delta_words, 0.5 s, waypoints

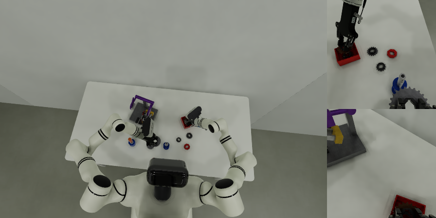R 173 1206 418, -34 85 40, 76 0 64, 27. L -45 1124 256, 53 85 -6, -11 0 -99, 28. Camera 1282, 1 92 38, 100 -1 0

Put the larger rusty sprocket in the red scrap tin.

R right 1 down 31 away 5 cw 1 close 27 L right 0 cw 1 close 28
